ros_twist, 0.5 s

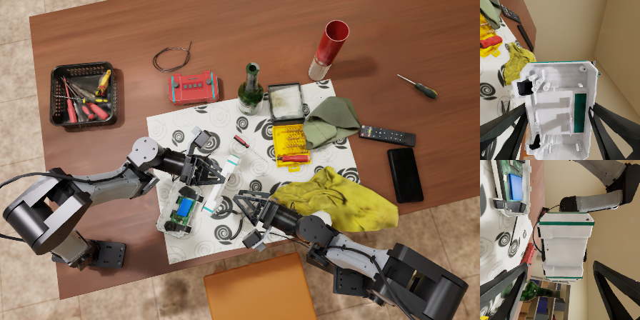R 183 -14 165, 36 93 -1, -24 10 97, 98. L 225 38 178, -20 -98 2, -24 7 97, 86. Camera 102 -18 946, 22 2 -98, 10 -99 0

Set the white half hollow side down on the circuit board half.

right_twist: {linear: {x: 0.012, y: 0.037, z: 0.009}, angular: {x: 0.03, y: 0.02, z: 0.00}}
right_gripper: {position: 0.098}
left_twist: {linear: {x: 0.000, y: 0.000, z: 0.000}, angular: {x: 0.00, y: 0.00, z: 0.00}}
left_gripper: {position: 0.080}
